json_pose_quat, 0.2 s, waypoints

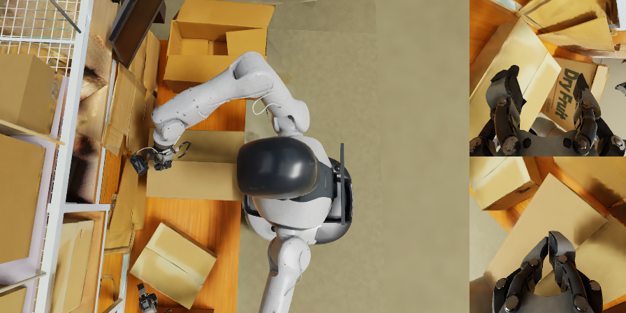R 480 -32 363, 22 54 -81, 63 -71 -31, 0. L 521 432 294, 50 -59 -64, 19 -64 74, 71. Camera 192 98 1485, 1 -17 -99, -100 -5 0
{"right": {"position": [0.480, -0.032, 0.363], "rotation": [0.234, -0.904, -0.297, -0.199], "gripper": 0.000}, "left": {"position": [0.521, 0.432, 0.294], "rotation": [0.376, 0.883, 0.195, 0.201], "gripper": 0.071}}

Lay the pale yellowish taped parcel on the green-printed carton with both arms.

{"right": {"position": [0.482, 0.025, 0.354], "rotation": [0.232, -0.903, -0.304, -0.193]}, "left": {"position": [0.537, 0.461, 0.244], "rotation": [0.368, 0.890, 0.189, 0.190], "gripper": 0.070}}
